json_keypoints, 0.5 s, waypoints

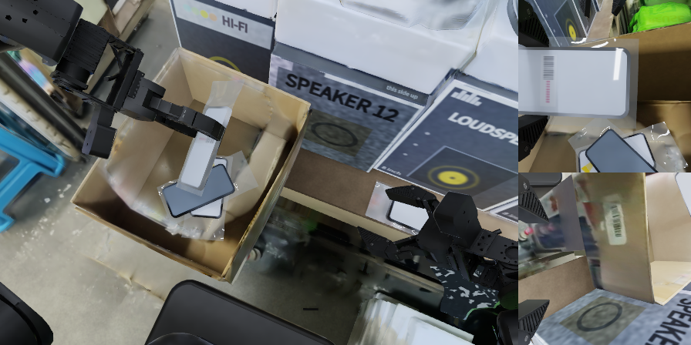R 403 -120 230, 21 69 -70, 96 -29 0, 90. L 398 216 308, 21 -68 -70, 11 73 -67, 78. Camera 164 16 913, 31 13 -94, 40 -92 0
{"right": {"points": [378.0, -202.7, 313.7, 350.2, -104.4, 230.1, 455.4, -136.1, 230.0]}, "left": {"points": [372.9, 297.4, 392.7, 403.5, 251.9, 275.3, 392.7, 180.2, 341.0]}}

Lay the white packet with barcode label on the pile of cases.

{"right": {"points": [376.3, -121.0, 349.9, 338.0, 2.9, 325.5, 439.3, -21.7, 290.0]}, "left": {"points": [388.8, 279.0, 381.0, 423.8, 184.0, 304.7, 379.1, 153.5, 366.0]}}
